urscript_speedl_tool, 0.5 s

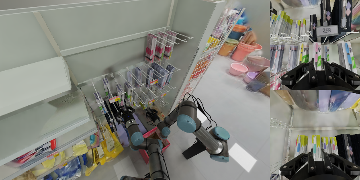R 142 1010 629, -45 17 88, -89 0 -46, 35. L -93 746 495, -37 17 91, -93 1 -37, 33. Camera 1690, 0 74 67, 100 0 0

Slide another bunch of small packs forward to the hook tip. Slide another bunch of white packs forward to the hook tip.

speedl(in_tool([0.003, 0.036, -0.003, 0.00, 0.00, 0.00]), a=5) # right
rq_move(177) # right
speedl(in_tool([0.001, 0.041, -0.008, -0.06, 0.00, -0.01]), a=5) # left
rq_move(157) # left
